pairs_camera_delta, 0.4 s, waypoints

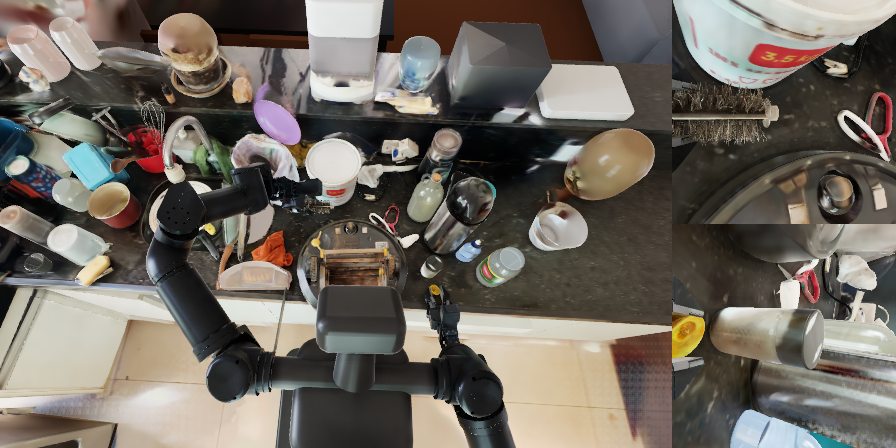R 325 222 1131, -2 -68 73, 99 -11 -8, 31. L -89 -62 1186, 47 23 85, -3 97 -25, 33. Camera 1147, 1 -41 -91

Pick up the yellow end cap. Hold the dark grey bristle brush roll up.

R: position x=-1 y=+1 z=+6 rotation rx=+0.2 ry=-0.1 rz=-0.1 grip=-31 | L: grip=-33
